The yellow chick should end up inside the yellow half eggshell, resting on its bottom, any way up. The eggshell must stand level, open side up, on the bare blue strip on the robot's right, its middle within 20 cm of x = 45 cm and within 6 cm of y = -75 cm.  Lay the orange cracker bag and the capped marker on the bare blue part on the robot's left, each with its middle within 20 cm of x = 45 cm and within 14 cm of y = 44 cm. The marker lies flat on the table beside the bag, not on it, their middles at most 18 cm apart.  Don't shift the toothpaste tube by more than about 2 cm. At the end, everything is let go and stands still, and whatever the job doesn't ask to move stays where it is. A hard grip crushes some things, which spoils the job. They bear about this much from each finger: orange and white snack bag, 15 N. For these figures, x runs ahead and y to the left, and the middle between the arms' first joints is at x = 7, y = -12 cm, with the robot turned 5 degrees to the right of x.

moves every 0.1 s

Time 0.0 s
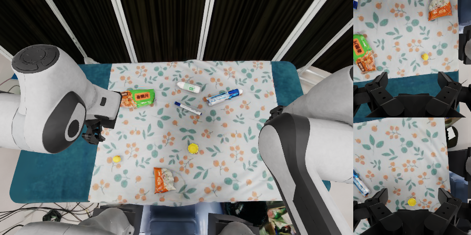C568 R564642288499600502486501401085e551561168 L439645299499600501487501401085e426560181

L498511497500506499500
L496521494499513498500
L494534491499520497500
L493544488498524496500
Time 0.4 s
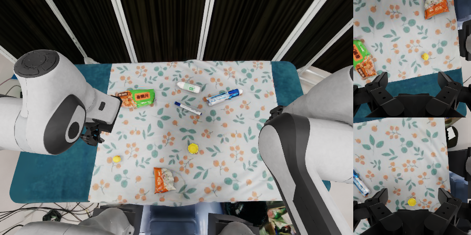C568 R564642288499600502486501401085e551561168 L438648299500600500478500402085e426560181

L492548486498526496471
L492549485498527497471
L492548485498528497475
L492547486498528497484
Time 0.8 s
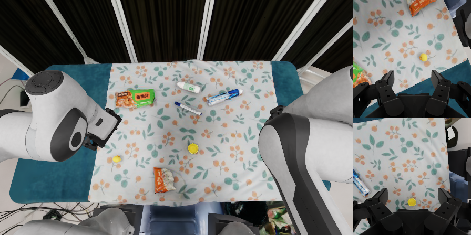C568 R564642288499600502486501401085e551561168 L435663295504600496451498413060e422559185

L493547486498528497492
L493547486498528497500
L493547486498529498500
L493547486497529498500
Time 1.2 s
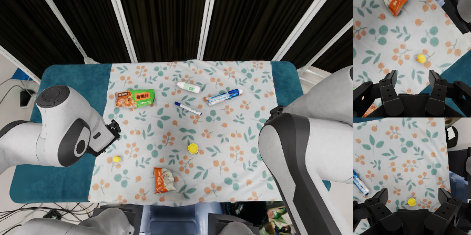C568 R564642288499600502486501401085e551561168 L433675291505600493432498427056e420557190

L493547487497528498500
L492548487497528498500
L494535490498520499500
L494532491497519500500
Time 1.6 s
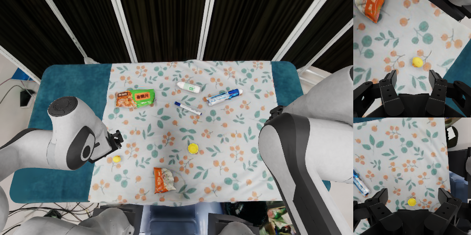C568 R564642288499600502486501401085e551561168 L431688288505599488414498448056e419554201

L495529492498518500500
L496528493498518500500
L497522493498513500500
L497519493498511500500
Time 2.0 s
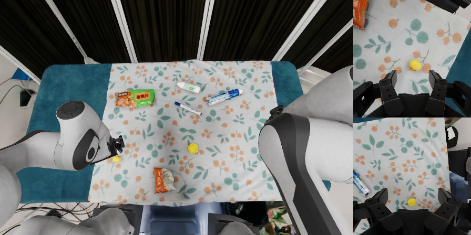C568 R564642288499600502486501401085e551561168 L430695286503599485408497462056e420553210

L497517494499511500500
L497515495500510500500
L497514495500509500500
L497513494499508499500
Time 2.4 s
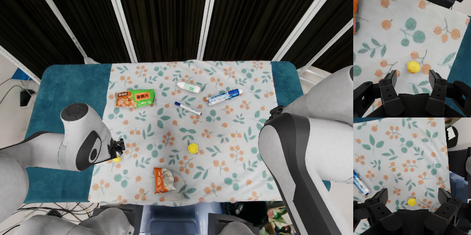C568 R564642288499600502486501401085e551561168 L429699285502599483405496469056e421552215

L498513494499508499500
L498512495499508499500
L499511495500507500500
L499508496500505500500
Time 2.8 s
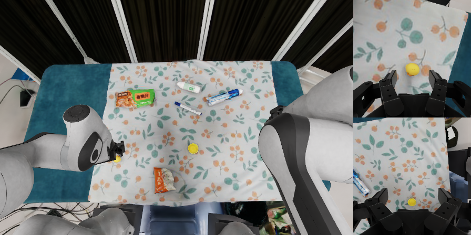C568 R564642288499600502486501401085e551561168 L429702284501598482403496475056e422552218

L500506497500504500500
L500504497
L500502498
L500501498
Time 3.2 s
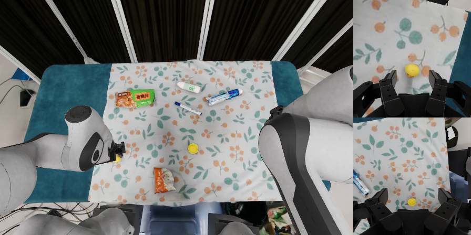C568 R564642288499600502486501401085e551561168 L429703284500598482403496477056e423552220

L500501498
L500501498
L500501498
L500501498
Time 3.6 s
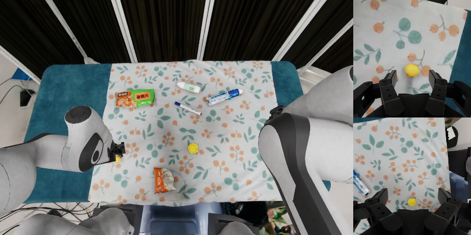C568 R564642288499600502486501401085e551561168 L428703284500598482403496478056e422552220

hold
hold
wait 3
L500508501
L499516501
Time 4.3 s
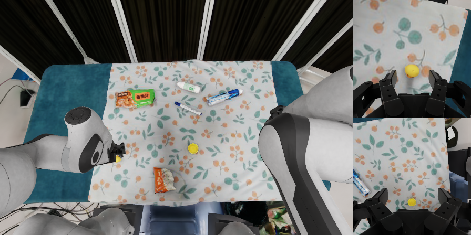C568 R564642288499600502486501401085e551561168 L428704284501599483402497478056e423552221

L499525501
L499531500
L499530500
L498528500
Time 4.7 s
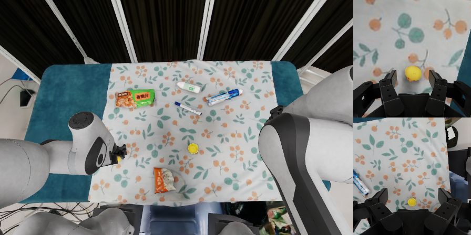C568 R564642288499600502486501401085e551561168 L429709284501599484402498479056e425553228

L498519501
L498512503
L498506504
L499502505
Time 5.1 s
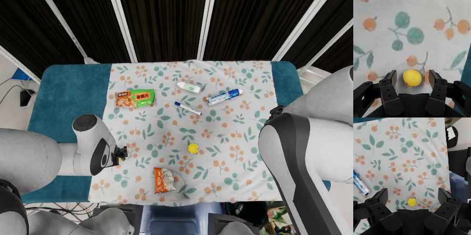C568 R564642288499600502486501401085e551561168 L428714283500599483402497479056e428554235

L499501505500498500460
L500501505500498500460
L500502504499499500460
L500502502499500500460
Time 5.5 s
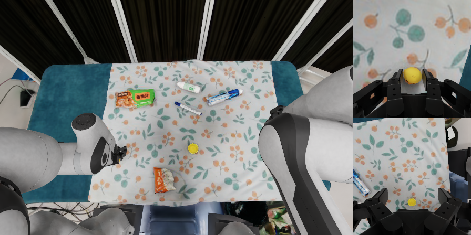C568 R564642288499600502486501401085e551561168 L428714284501599483403497478032e428554235

L500502501499500500466
L500502500499500500470
L500490499500500501470
L500479499500500501470
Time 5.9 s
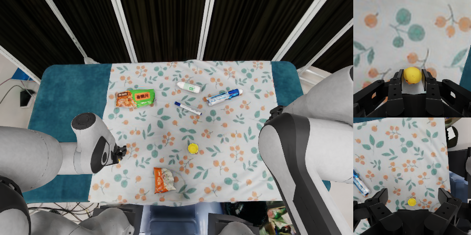C568 R564642288499600502486501401085e551561168 L428714284501599483402497478030e429554236

L505466501501500501490
L510454503
L522456507504498499490
L532463509505498499490
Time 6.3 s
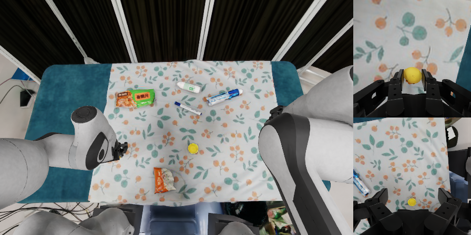C568 R564642288499600502486501401085e551561168 L432705287501599484402497479030e425552226

L539475509504498500490
L543485508503498501490
L546492509
L547495511501498501490
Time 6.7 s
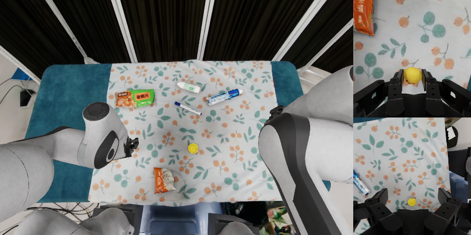C568 R564642288499600502486501401085e551561168 L443701290501599488402499479030e424552221

L546497512501498501490
L545499513502498502490
L544501512502498502490
L545501512502497502490
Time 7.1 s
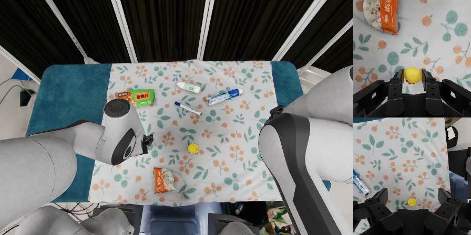C568 R564642288499600502486501401085e551561168 L458700294501599490402499480030e430552226

L545501512502497501490
L546501512503497501490
L546501511503498501490
L547501510503498501490
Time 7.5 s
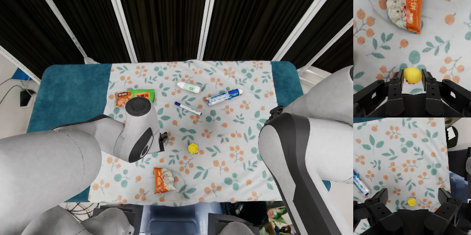C568 R564642288499600502486501401085e551561168 L472700297501600492402499480030e436553230

L547501508503497501490
L547501507503497501490
L547502505503497501490
L548502504502497501490
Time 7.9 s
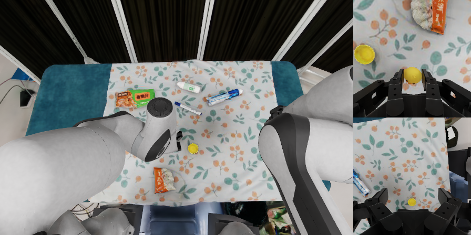C568 R564642288499600502486501401085e551561168 L487700298501600495402499480030e442554234

L548504503502497501490
L548506502502497501490
L544508500503497501490
L538509499503497500490
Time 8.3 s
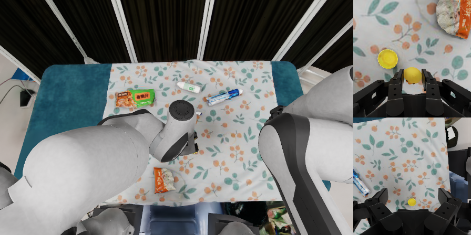C568 R564642288499600502486501401085e551561168 L501701298501600497402500479030e448556237

L531509499502498501490
L519506500
L515504502502498501490
L513502502502498501490
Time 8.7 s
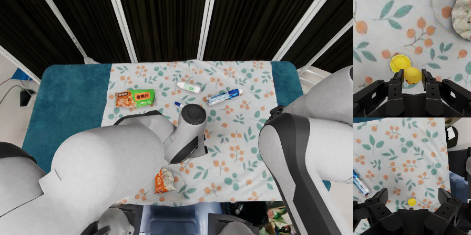C568 R564642288499600502486501401085e551561168 L508703297500600497402500479030e453558239

L512502502503498501490
L511501501502498501490
L510501500
L510501500
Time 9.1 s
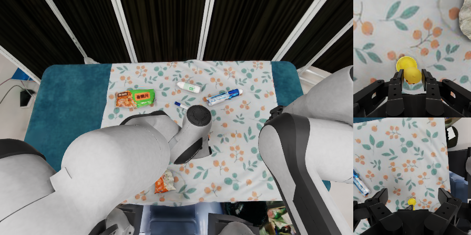C568 R564642288499600502486501401085e551561168 L512704297500600498402500479030e455559240

L509501501
L509501501503499501490
L506501501
L503500501
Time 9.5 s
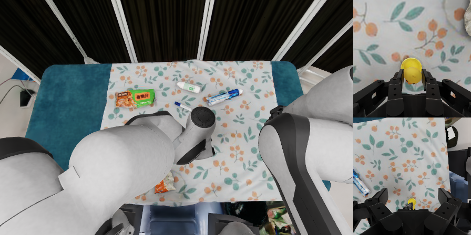C568 R564642288499600502486501401085e551561168 L514704297500600498402500479030e456560241

hold
L500499502
L500498502
L499498502
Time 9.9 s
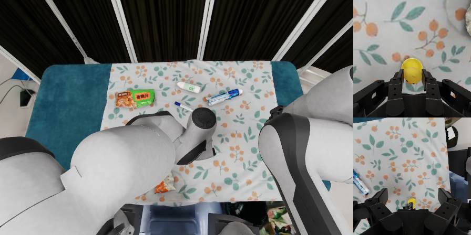C568 R564642288499600502486501401085e551561168 L514705297500600499402500479030e456560241

L499498501
L499499501
hold
hold
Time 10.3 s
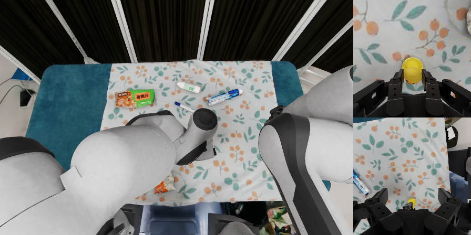C568 R564642288499600502486501401085e551561168 L515705297500600500402500478030e456560241

L498499500
hold
hold
hold
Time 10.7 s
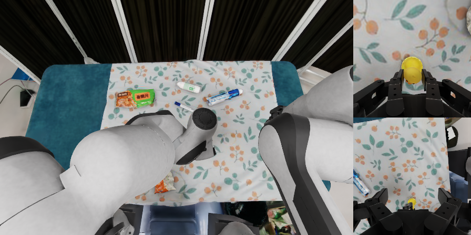C568 R564642288499600502486501401085e551561168 L514705297500600500403500478030e456560241

hold
L501509499
L502519500
L501525500
L500530500
L500524500
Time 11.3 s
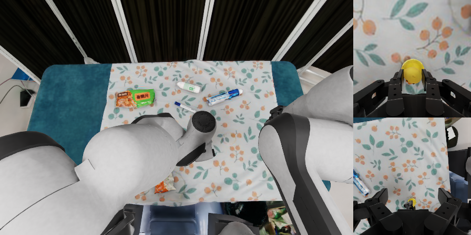C568 R564642288499600502486501401085e551561168 L514710297500600501402500478030e459561243

L501516501
L502508501
L502503502
L502502503500499500526
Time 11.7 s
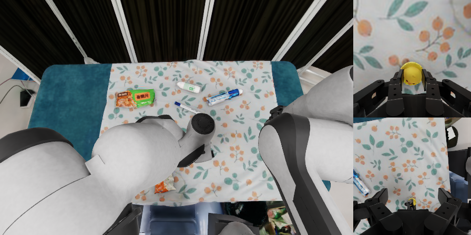C568 R564642288499600502486501401085e551561168 L514712296500600500402500478030e460563245

L502502503499499500526
L502502503499499500526
L501503502499500500518
L501492500499500500510
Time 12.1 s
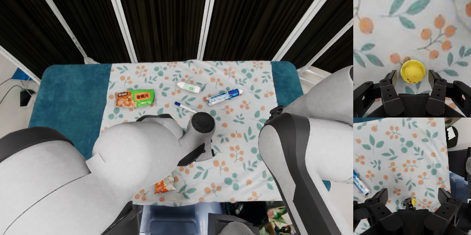C568 R564642288499600502486501401085e551561168 L515712297500600501403500477055e460563245

L500480499
L496469495
L490459490
L478465481
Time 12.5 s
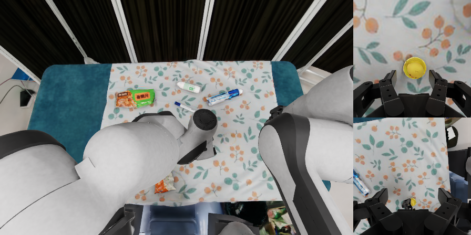C568 R564642288499600502486501401085e551561168 L515708298500600500403500477056e459561244

L467476473
L458489465499500500529
L454498462499500501529
L455502463500501500525
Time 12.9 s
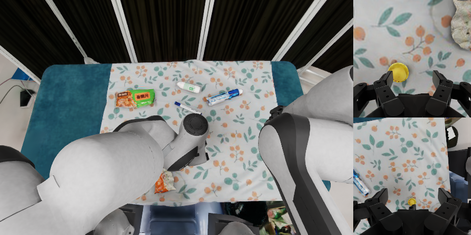C568 R564642288499600502486501401085e551561168 L506705291499600499403499476072e451557237

L457503465501501499517
L457502466501502499509
L457501467
L468498476501502498500
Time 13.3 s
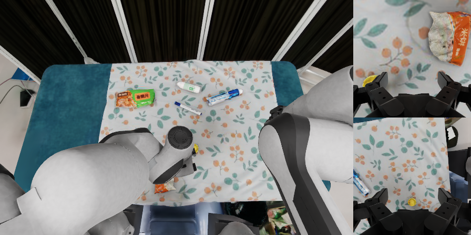C568 R564642288499600502486501401085e551561168 L497708283498600498403498476085e448555234

L471497478502502498500
L474497480502502498500
L474497480502502498500
L479496485501503498500
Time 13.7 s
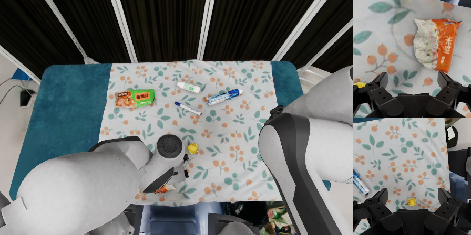C568 R564642288499600502486501401085e551561168 L489709277499600499403498475085e445554232

L481496487501503499500
L483495489501502498500
L484496490
L485496490502502498500
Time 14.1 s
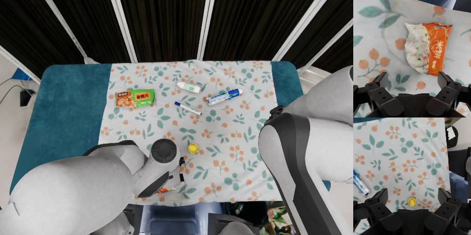C568 R564642288499600502486501401085e551561168 L486710274499600499403498476085e443554230

L485496491
L485496491
L486495492
L487495492
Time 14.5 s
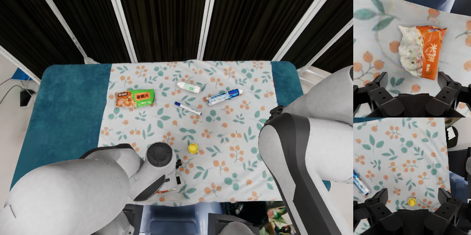C568 R564642288499600502486501401085e551561168 L483711272499600499403499476085e442554229

L489494494
L492494496
L493494498
L494494498
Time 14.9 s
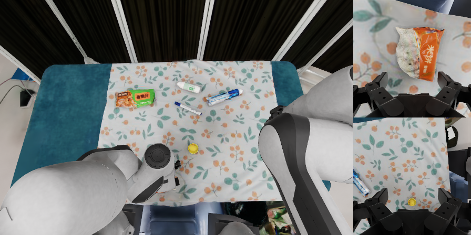C568 R564642288499600502486501401085e551561168 L482711271499600499403499476085e442553229

L494494498
L494494498
L494495498
L496496499
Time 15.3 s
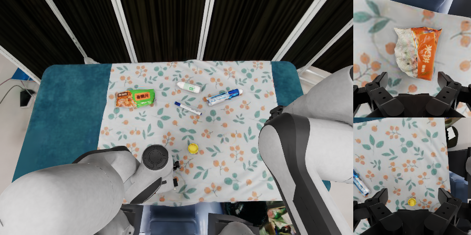C568 R564642288499600502486501401085e551561168 L482710271500600500403500477085e440553228

L497497499
L498500498
L498502497
L497503496
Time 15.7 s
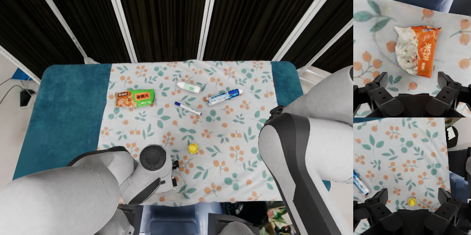C568 R564642288499600502486501401085e551561168 L481709272501600501403501478085e439553226

L498504497
L499503498
L500502499
hold
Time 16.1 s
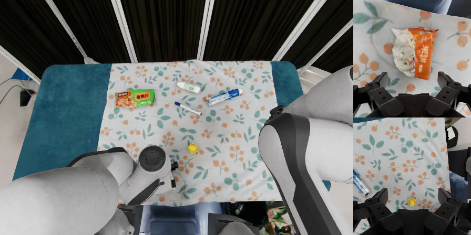C568 R564642288499600502486501401085e551561168 L480709271500600500403500478085e439553226

L502501501
L503501503
L504500503
L504500503
L504500504
L504500503
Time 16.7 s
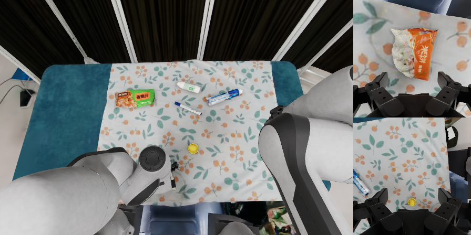C568 R564642288499600502486501401085e551561168 L480709271500600500403500478085e439553226

L503500502
hold
hold
hold
